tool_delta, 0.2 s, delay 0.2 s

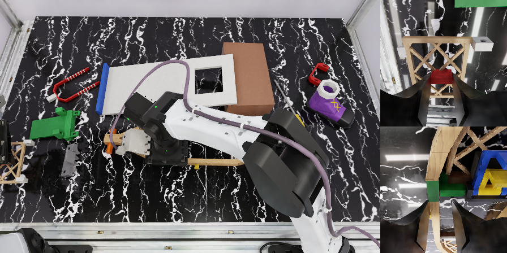R -14 707 261, -3 100 2, -1 -2 100, 30. L -448 659 238, -4 95 30, 100 2 6, 28. Camera 724, 1 89 45, 100 -1 0

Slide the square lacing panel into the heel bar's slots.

R484495451507501500499 L470586436495494500487
